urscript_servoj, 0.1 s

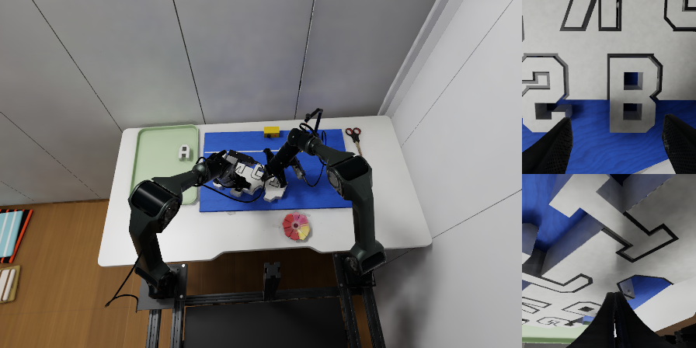R joints 22 127 -86 38 60 74, 340 -33 73, -17 51 -84, -95 -31 0, 0. L joints -35 108 -64 6 37 -15, 322 90 83, 22 -10 -97, -42 -91 -1, 61. Camera -169 14 1057, 47 -3 -88, -6 -100 0
servoj([0.3852, 2.2129, -1.5010, 0.6634, 1.0399, 1.2834]) # right
rq_move(255) # right
servoj([-0.6120, 1.8793, -1.1252, 0.1068, 0.6473, -0.2672]) # left
rq_move(98) # left

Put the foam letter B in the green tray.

servoj([-0.6384, 1.8928, -1.1348, 0.0911, 0.6708, -0.2484]) # left
rq_move(96) # left
